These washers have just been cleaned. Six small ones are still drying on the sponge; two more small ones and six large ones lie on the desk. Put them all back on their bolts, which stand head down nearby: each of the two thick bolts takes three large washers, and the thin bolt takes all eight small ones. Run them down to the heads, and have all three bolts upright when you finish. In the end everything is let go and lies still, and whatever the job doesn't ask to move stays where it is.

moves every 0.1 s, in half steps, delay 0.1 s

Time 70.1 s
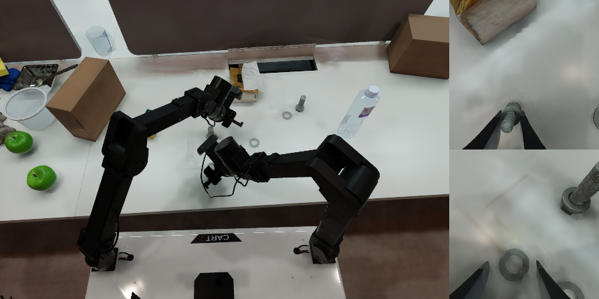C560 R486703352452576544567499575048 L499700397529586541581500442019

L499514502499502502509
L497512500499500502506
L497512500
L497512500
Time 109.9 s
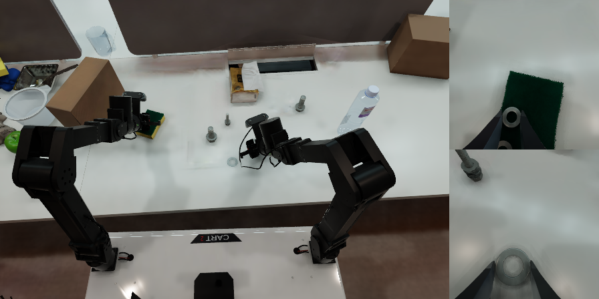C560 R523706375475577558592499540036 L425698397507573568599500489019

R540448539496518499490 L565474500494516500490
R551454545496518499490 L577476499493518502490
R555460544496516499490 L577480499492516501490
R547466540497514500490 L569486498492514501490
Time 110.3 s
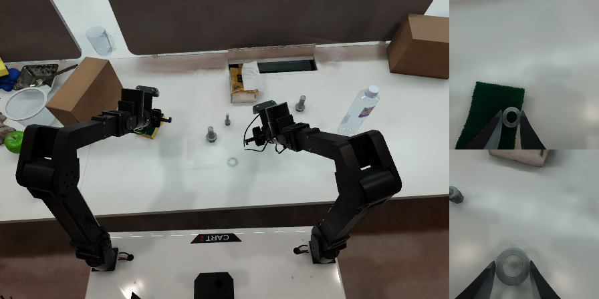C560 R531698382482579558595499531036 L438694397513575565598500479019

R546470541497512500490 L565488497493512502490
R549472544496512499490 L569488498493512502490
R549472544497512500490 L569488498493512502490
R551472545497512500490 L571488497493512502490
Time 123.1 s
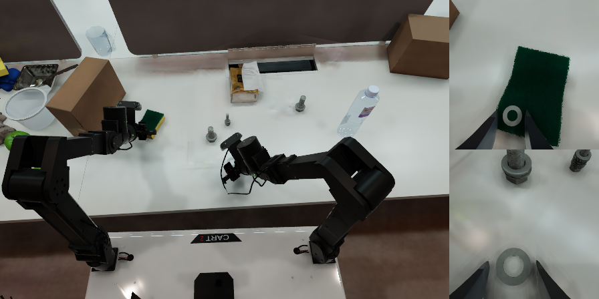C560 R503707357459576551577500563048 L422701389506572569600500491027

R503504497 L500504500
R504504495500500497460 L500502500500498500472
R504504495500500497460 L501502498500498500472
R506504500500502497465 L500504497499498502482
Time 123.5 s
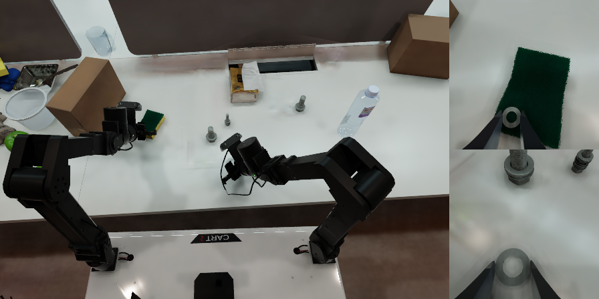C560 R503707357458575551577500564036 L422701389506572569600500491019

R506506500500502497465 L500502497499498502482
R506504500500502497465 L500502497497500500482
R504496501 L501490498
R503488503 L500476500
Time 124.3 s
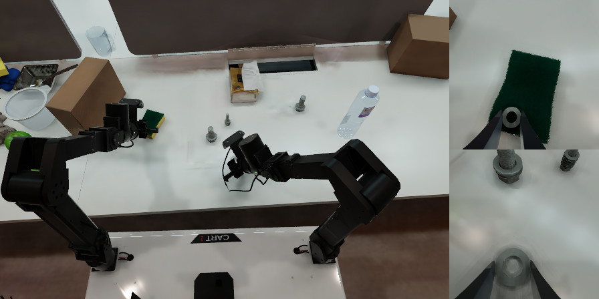C560 R506705358462577551579498561036 L425697389507574567599501490019

R525474532499512502490 L547482506497512500490
R527476533497512503490 L547490503496510502490
R536474541497512503490 L559488508494510500490
R545470549499514502490 L573482509494514500490
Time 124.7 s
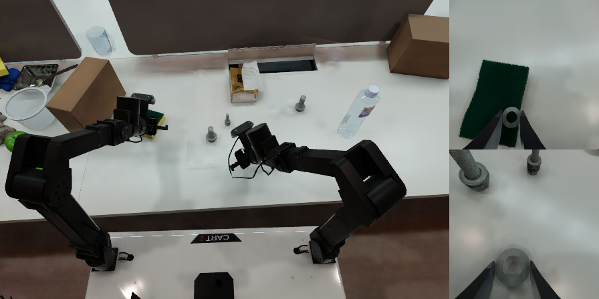C560 R514702365469579552585499553036 L435695390512576564598501481019

R545470549499514502490 L570484507494512500490
R542472549499512502490 L571486505493512502490
R544474550499512502490 L573486507493512502490
R545476549497514503490 L572486508495512503490
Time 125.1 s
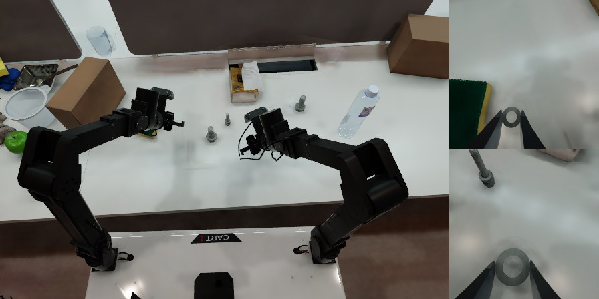C560 R525698374476580554590498543036 L450692392518578560596500472019

R547474550497514503490 L570486507495512503490
R545474549497512503490 L570486507495512503490
R545476549499512502490 L570488507494512500490
R547478550497514500490 L573488507493512502490
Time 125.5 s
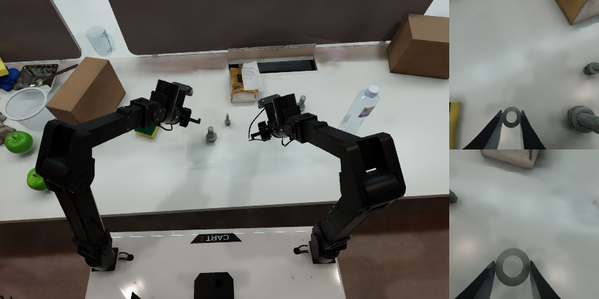C560 R536694384483582554595498532036 L466690394522581554592500462019

R547478550499514502490 L571488505495514503490
R548476551497514503490 L573488504495514503490
R548476551497514503490 L571490505495514503490
R547476550497512503490 L571490505495512503490
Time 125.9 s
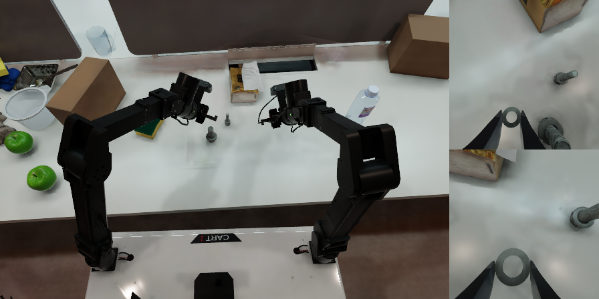C560 R547691394490584553598498521036 L481688395526583549589500454019

R547478550497514503490 L571490505495514503490
R548480551497514503490 L571492505493514505490
R547480550499514502490 L567492504493514505490
R544482545499512502490 L547500500495512503490
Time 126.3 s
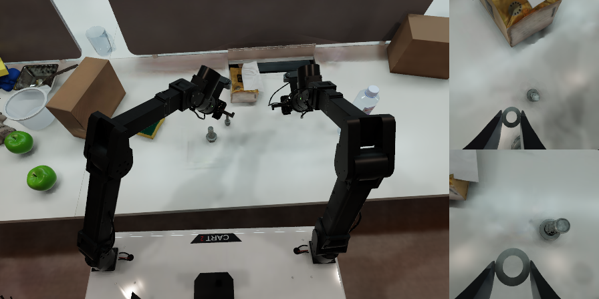C560 R556689402495585552599498513036 L493687397527585545585500447019

R537482539500512503490 L525506498497508503490
R530486533500510503490 L514506499499506502490
R524488528500508503490 L513502500499506502490
R519488524500508503490 L513498500
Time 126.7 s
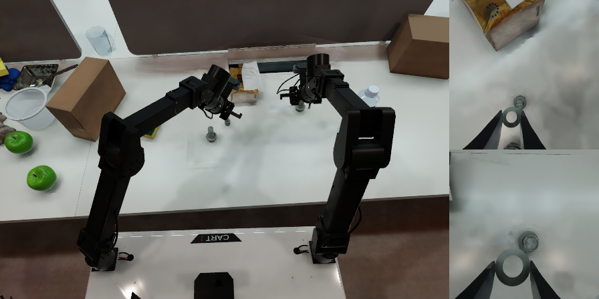C560 R563687408499586550600498506036 L498689397528587541583500444019

R514488520500506503490 L511498499
R511492517502506501490 L508496499
R510496516503506503490 L504494501
R510498516503508503490 L503492500
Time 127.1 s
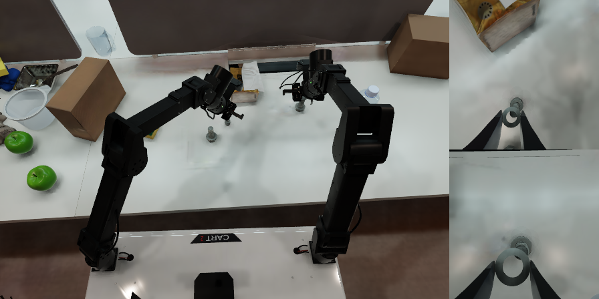C560 R566687411500587549600498502036 L499690397528587540582500443019

R509496518503508503490 L503492500
R509496518503506503490 L503492500
R505494512 L502492501
R502492510 L502494501
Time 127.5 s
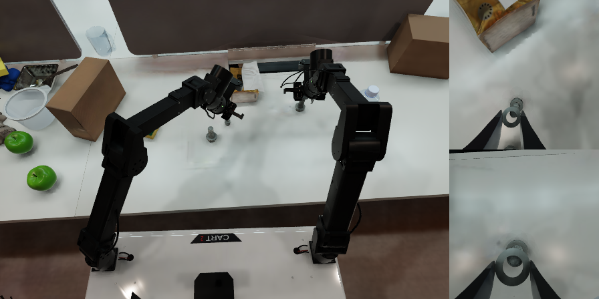C560 R568689412502588548600499499036 L499690397528587540582500442019

R498490509
R498490509
R498490509
R499490507
R499490507
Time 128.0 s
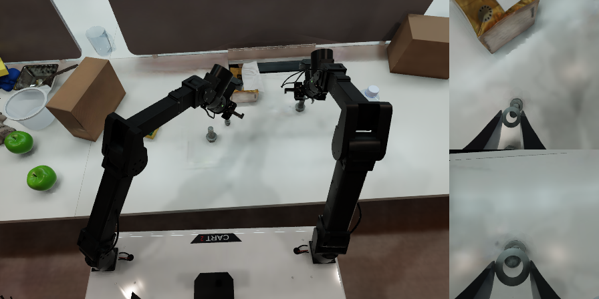C560 R568689413502588548600499498036 L500689397528587540582500442019

R498492506
R499494504
R499498502
hold
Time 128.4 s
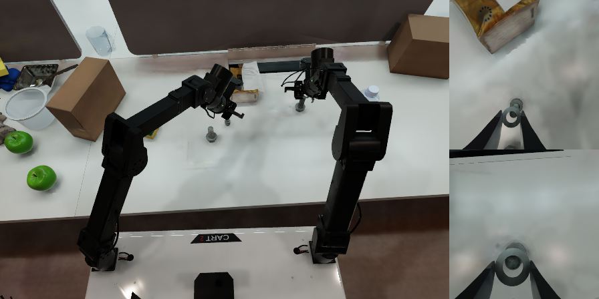C560 R568688413502587549600499498036 L500689397528587540582500442019

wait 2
R498502499 L500504497
R498506499 L500506497
R498510499 L500506497
R498510499 L502502501
R500508500 L502502501
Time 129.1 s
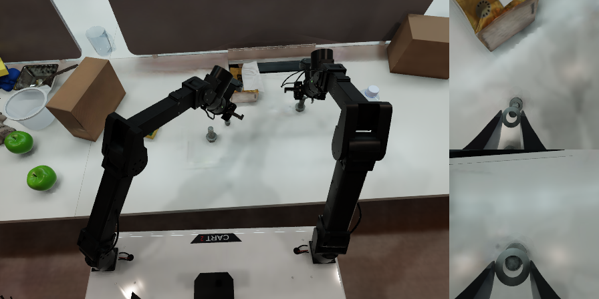C560 R568689413502587550600499498036 L499691397528587540582500442019

R501508498
R501510498 L500504500
R500512497 L500506500
R500510500 L500506500
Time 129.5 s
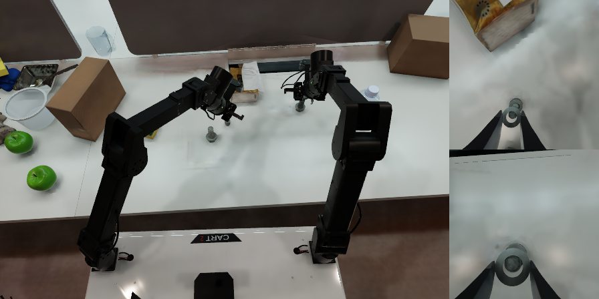C560 R568689413502587550600499498036 L499691397528587540582500442019

R500510500 L502506501
R500512500 L502506501
R500516500 L500506500
R501520498 L500508500
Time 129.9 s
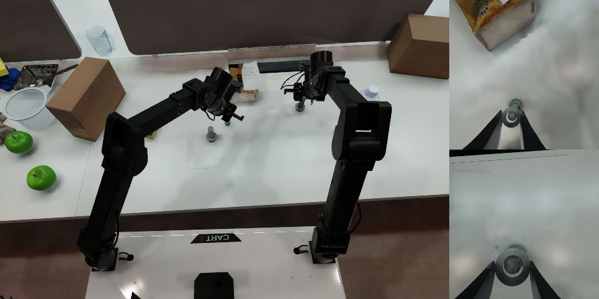C560 R568690414502586550600499498036 L500692397528587540582500442019

R501522498 L500510500
R500522500 L502512501
R500522500 L502514501
R500518500 L502512501
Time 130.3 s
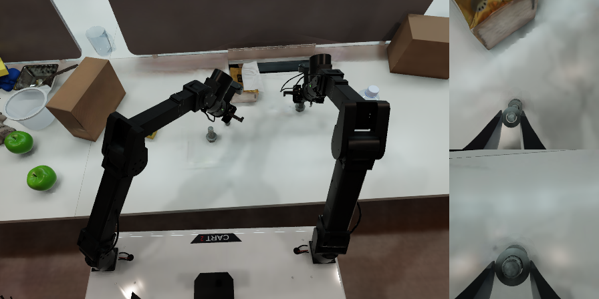C560 R568693414502587550600499498036 L500694397528587540582500442019

R500518500 L500516500
R500520500 L500518500
R498520499 L502516501
R500520497 L502518501
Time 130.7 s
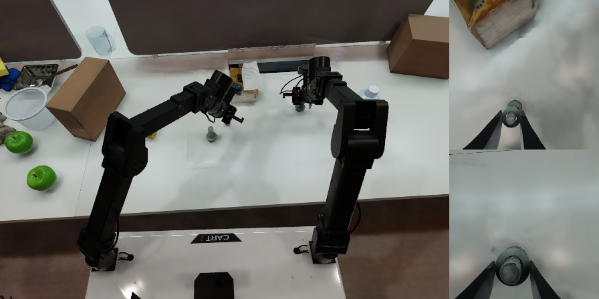C560 R568696414502587550600499498036 L500695397528587541582500442019

R501520498 L500520500
R501518498 L500518500
R500518500 L500520500
R500520500 L500520500
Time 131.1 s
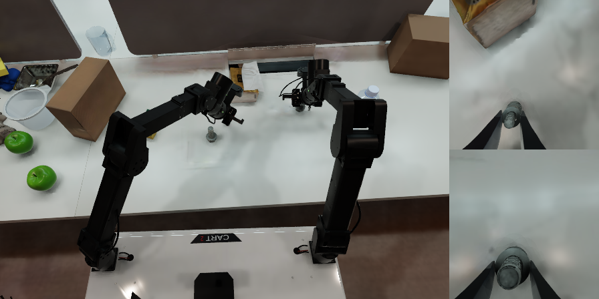C560 R568698414502587550600499498036 L500697397528587541582500442019

R500520497 L500518500
R500514497498500499514 L500514500500502500514
R500510500498500499514 L500512500500502500509
R500508500497500500512 L500510500499500502506
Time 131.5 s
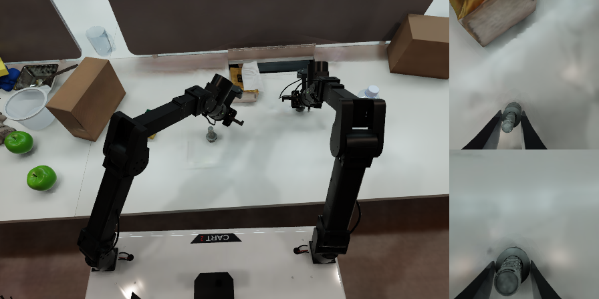C560 R568700414502587550600499498042 L500698397529587540581500442024

R500508497 L499508502
R500506497 L497508500
R500506497 L497508500
R500506497 L497506500
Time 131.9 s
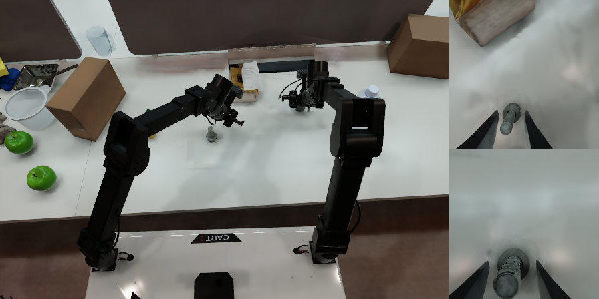C560 R568700414502587550600499498049 L500699397529587540581500441027

R500504497 L497506500
L497504500
hold
hold
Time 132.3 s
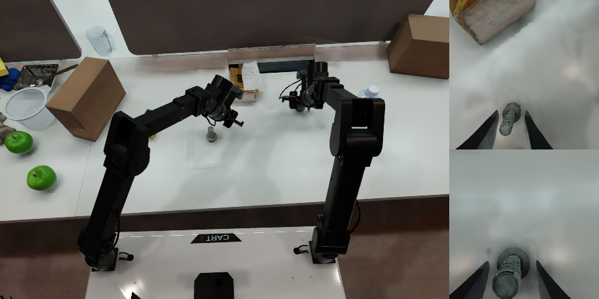C560 R568701413502587549600499498049 L500699397528587540581500441027

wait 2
R499492492 L495492493
R500484482 L490482487
R500468469 L484462476
R500452463 L479444472
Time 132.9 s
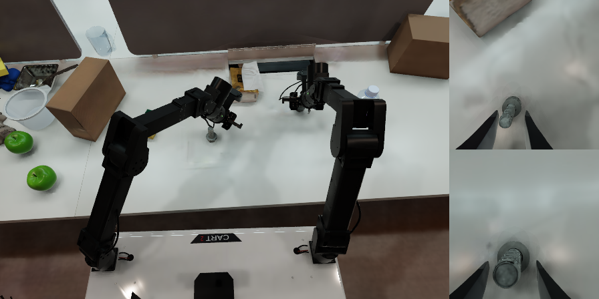C560 R568699410502588548600499498049 L498699394528588539581500441027

R499440455 L474432462
R498434446 L471428457
R499440449 L474434460
R499450455 L477442465
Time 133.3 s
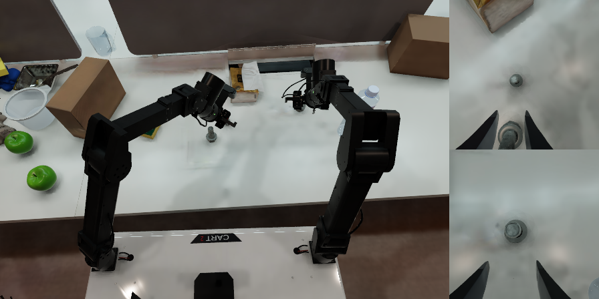C560 R568688403502587549600499498049 L493688389528587540581500441027

R499474473 L485468477
R500492487 L495486488
L500496494
L498496496
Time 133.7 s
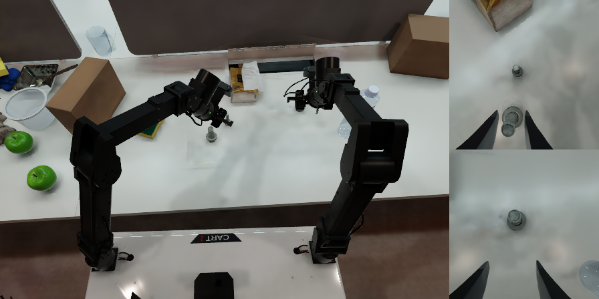C560 R567683399502587549600499498049 L491683386528587540581500441027

L500494497
L500494497
L500494497
L501494498
hold
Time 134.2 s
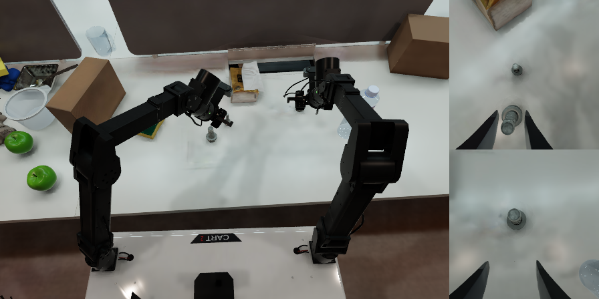C560 R567683398502587549600499498049 L491682385528587540581500441027

hold
hold
hold
hold
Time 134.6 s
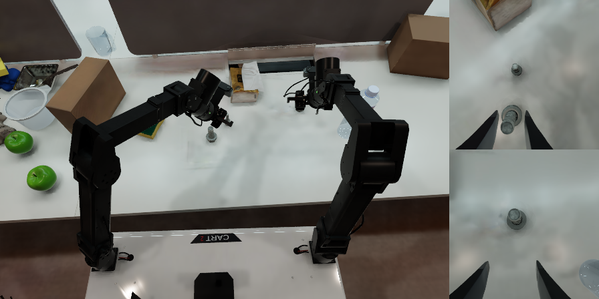C560 R567683398502587549600499498049 L491682385528587540581500441027

hold
hold
hold
hold
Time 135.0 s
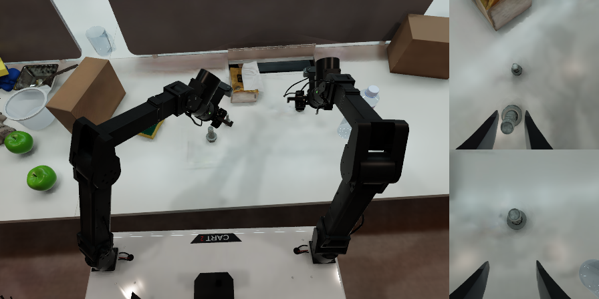C560 R567683398502587549600499498049 L491682385528587540581500441027

hold
hold
hold
hold
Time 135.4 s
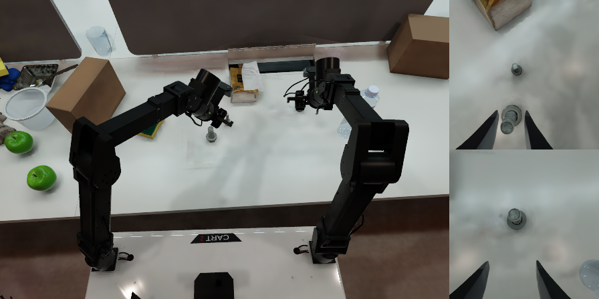C560 R567683398502587549600499498049 L491682385528587540581500441027

done
